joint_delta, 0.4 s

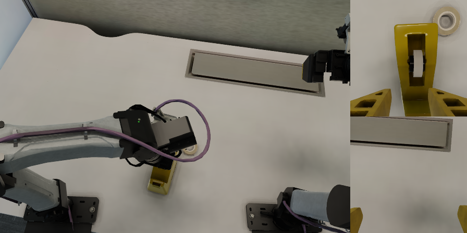R joints -13 76 97 -83 -6 -10, 271 -356 303, 47 0 -88, -3 -100 -2, 94. L joints -71 88 68 -61 -13 -55, 132 40 118, 26 -7 -96, -25 -97 0, 36. Camera -113 -14 792, 47 2 -88, 4 -100 0

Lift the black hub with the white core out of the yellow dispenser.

L505520485521500506499
